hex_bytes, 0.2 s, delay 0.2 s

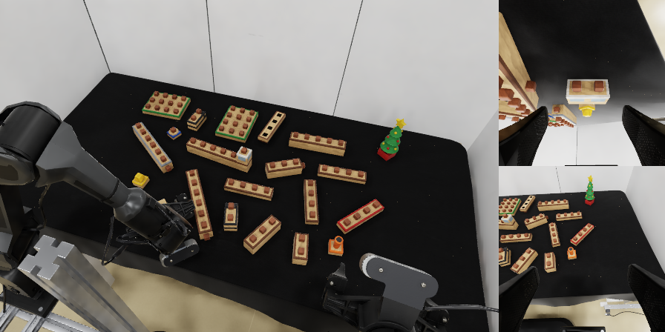R 185 486 179, 27 56 79, 94 1 -33, 101. L -206 671 409, -33 72 61, -88 1 -48, 85. Camera 736, 0 77 63, 100 0 0

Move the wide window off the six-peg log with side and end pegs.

8008008008008008000007F98058108058008072A7
